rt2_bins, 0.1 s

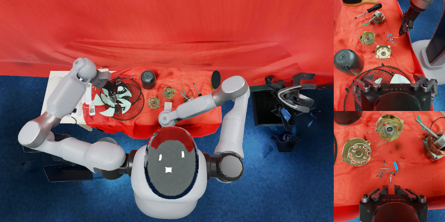R 320 20 32, 29 0 -96, -3 -100 -1, 15. L 389 271 208, -4 -47 -88, -100 9 0, 100. Camera -33 10 1287, 30 1 -95, 5 -100 0

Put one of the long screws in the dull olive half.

0 130 128 127 128 128 128 220 128 128 128 128 128 128 6
